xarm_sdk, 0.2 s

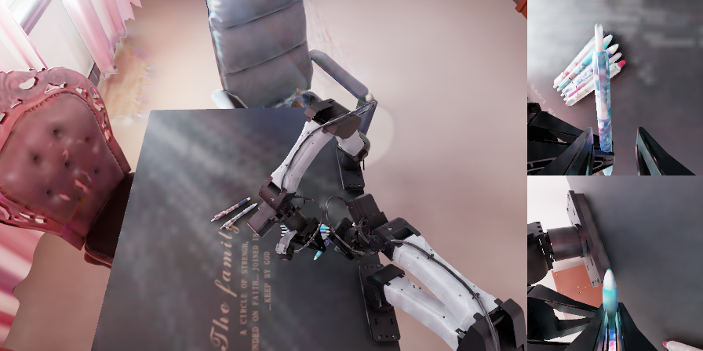R 149 97 72, -67 54 -50, 37 -33 -87, 10. L 110 84 82, 37 -30 -88, -68 56 -47, 36. Camera 316 455 948, -1 -57 -82, -100 2 0
right.set_servo_cartesian([149.3, 96.6, 71.6, -120.1, 1.2, 50.5])
right.set_gripper_position(82)
left.set_servo_cartesian([110.4, 84.4, 81.8, -151.7, 0.2, -129.4])
left.set_gripper_position(313)

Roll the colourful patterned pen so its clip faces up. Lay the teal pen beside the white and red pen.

right.set_gripper_position(27)
left.set_servo_cartesian([119.5, 75.6, 71.5, -150.8, -0.4, -129.2])
left.set_gripper_position(309)
